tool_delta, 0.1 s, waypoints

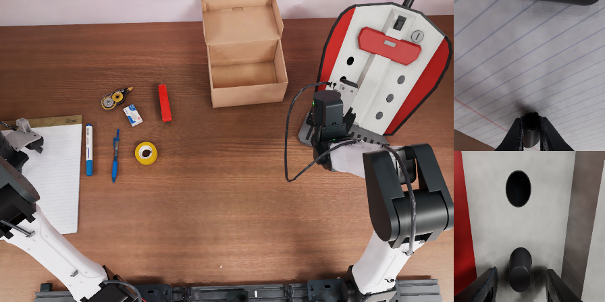R 272 861 446, 34 56 75, 92 -2 -39, 35. L -526 891 269, -11 96 -24, 88 -2 -47, 12. Camera 913, 0 94 35, 100 0 0

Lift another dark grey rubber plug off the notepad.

R513499483501502502501 L496500484500500500492
